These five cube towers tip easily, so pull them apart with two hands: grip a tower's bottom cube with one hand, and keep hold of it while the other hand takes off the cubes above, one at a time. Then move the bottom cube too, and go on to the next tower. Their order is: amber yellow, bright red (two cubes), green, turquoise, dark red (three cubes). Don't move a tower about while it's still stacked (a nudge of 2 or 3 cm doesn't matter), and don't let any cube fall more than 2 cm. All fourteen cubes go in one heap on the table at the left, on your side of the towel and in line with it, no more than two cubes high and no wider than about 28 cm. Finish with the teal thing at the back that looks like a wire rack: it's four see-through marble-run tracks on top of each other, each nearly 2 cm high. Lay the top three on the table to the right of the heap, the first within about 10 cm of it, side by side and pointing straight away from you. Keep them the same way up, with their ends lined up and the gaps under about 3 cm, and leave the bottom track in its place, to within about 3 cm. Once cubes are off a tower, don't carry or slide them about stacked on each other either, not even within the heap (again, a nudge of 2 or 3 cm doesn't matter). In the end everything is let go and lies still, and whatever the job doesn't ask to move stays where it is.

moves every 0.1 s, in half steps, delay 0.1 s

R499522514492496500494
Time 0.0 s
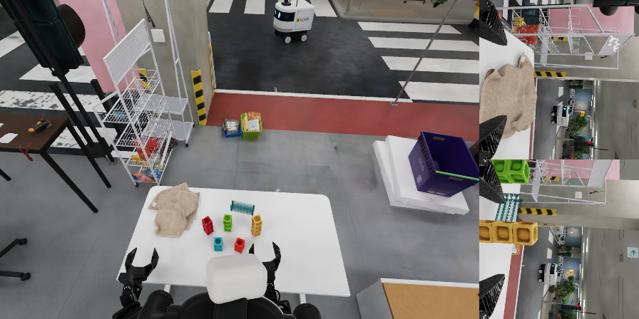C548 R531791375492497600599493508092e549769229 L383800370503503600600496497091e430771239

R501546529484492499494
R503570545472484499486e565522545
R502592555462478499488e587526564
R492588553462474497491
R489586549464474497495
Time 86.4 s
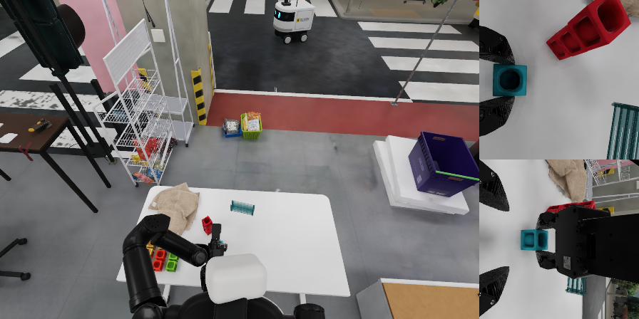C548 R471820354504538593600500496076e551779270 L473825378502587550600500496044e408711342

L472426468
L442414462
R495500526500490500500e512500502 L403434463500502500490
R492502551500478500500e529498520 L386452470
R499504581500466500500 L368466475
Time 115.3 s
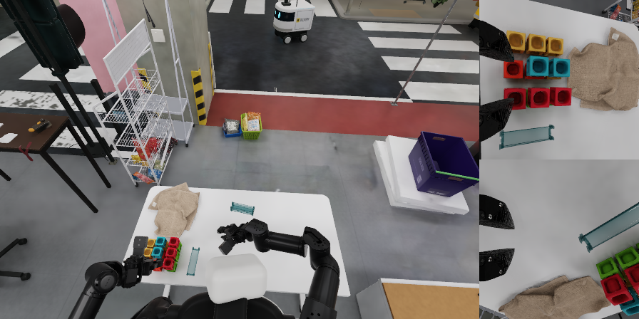C548 R475815390448579532445440559028e579731330 L401791347504586550600500492052e374732245

R549482550493550503508e503526486
R553484553493552503506
R551482555493552503508
R547480554495550503506
R546482556495552503508
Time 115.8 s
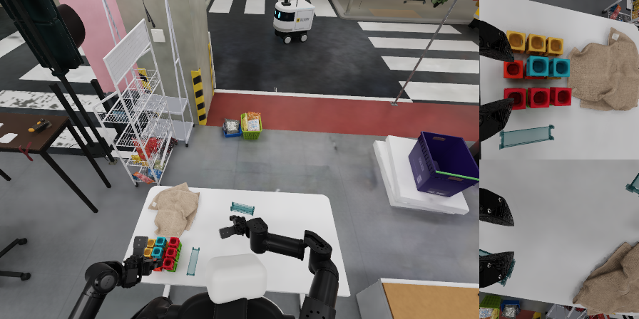C548 R491811405467581549480444580038e578736328 L401791347504586550600500492052e374732245

R550484557496552501506
R548488558496548501507
R549492562495546503505
R535510552496530501500
R515524538498514502500
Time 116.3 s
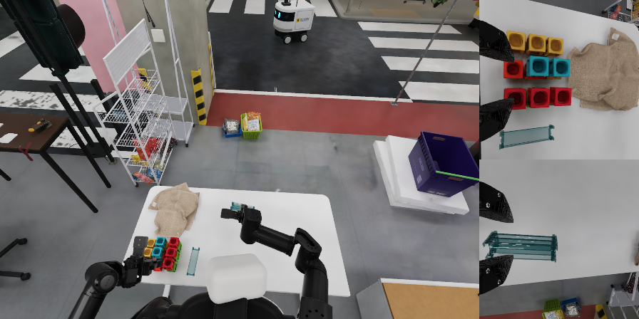C548 R505808420490582556516446583046e568738330 L401791347504586550600500492052e374732245

R505520517
R502508502
R494500499
R492500498
R494500499
R494500497
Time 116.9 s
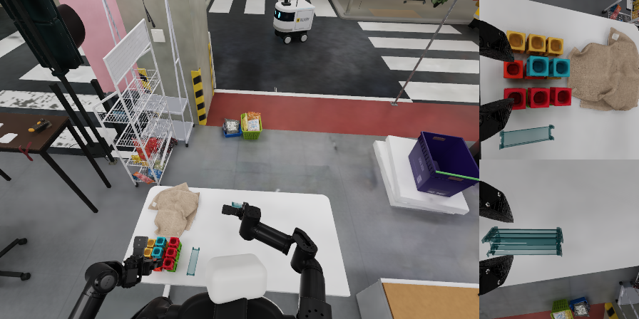C548 R506811424492583556519447582047e564739331 L401791347504586550600500492052e374732245

hold
hold
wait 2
R498518512500500500486
R495536524500502500486
R499548528498502498479
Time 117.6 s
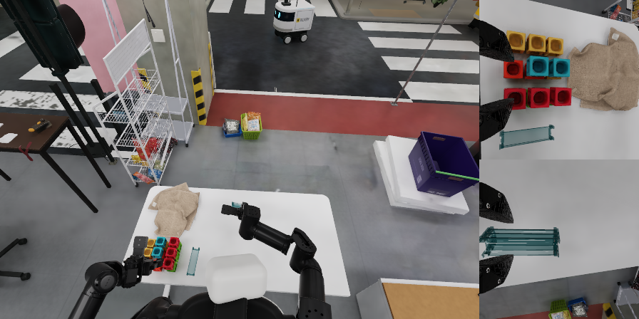C548 R505813425491583555519447582042e562739331 L401791347504586550600500492052e374732245

R501550529498502498485
R504538523500502498488
R505530517500502498494
R502514509
R504506503
